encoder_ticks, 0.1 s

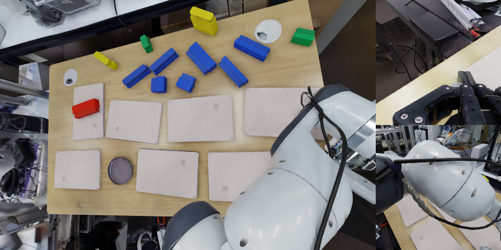R joints -28 65 -24 -65 5 65 -18, 315 -366 49, -76 48 -44, 55 83 -5, 2. Camera 459 -199 700, 9 28 -95, 7 -96 -28
1731,2782,1780,1305,2101,2784,1839,2

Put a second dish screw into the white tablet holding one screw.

1718,2789,1791,1340,2123,2750,1837,0
